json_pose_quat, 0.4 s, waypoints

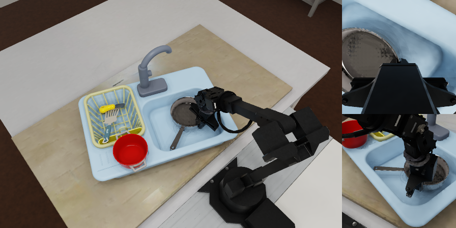R 211 -56 50, 12 1 -99, -99 -11 -12, 6. Camera -57 286 736, 43 -36 -83, -64 -77 0
{"arm": {"position": [0.211, -0.056, 0.050], "rotation": [0.043, -0.743, 0.667, -0.041], "gripper": 0.006}}

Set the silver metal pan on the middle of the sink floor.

{"arm": {"position": [0.211, -0.055, 0.041], "rotation": [0.039, -0.742, 0.668, -0.035], "gripper": 0.000}}
